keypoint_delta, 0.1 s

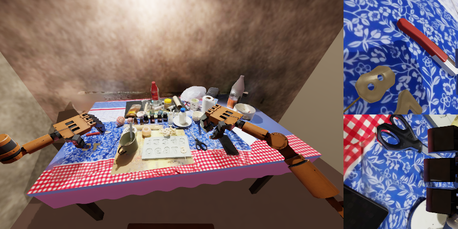R 238 501 511, 3 99 -13, -20 -12 -97, 42, tips -133 -54 130, -144 -102 127, -120 -130 127, -97 -155 115. L -523 572 519, -26 97 -1, -24 -6 97, 91, tips -131 49 137, -182 150 124, -159 180 122, -131 205 110. Base. Camera 637, 0 57 82, 100 -1 0

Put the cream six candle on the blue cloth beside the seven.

R500500500500500496501501505t500500499i500500500m500500500r501501500 L500499501500501496500501505i501500500m500500500r501500500 B500500500
